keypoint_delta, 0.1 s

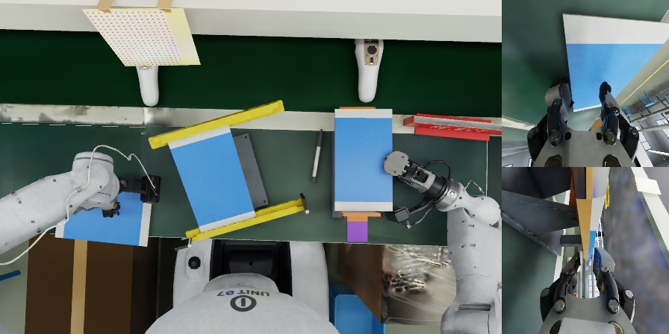R 323 873 38, -88 -1 48, 0 -100 0, 24. L -367 940 -64, -17 96 -23, 2 -23 -97, 51. Camera 962, -1 100 3, 100 1 0

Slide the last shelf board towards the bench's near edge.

R500500500500504500500495500 L501501481498501503500500494
